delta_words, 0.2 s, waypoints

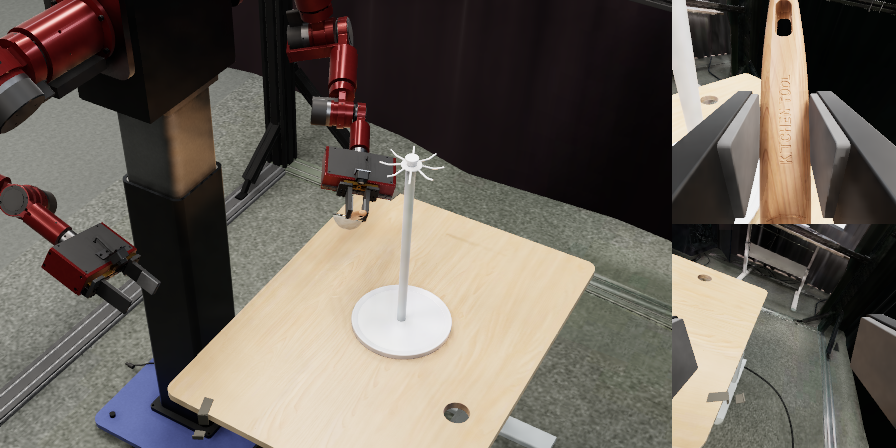R -341 1140 1217, 80 36 -48, -37 -33 -87, 78. L 43 1212 1535, -4 19 -98, -98 -20 0, 22. Camera 1439, 0 63 78, 100 0 0

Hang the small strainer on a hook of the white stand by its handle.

L right 27 up 37 away 14 tipnear 12 cw 4 tipright 3 close 22
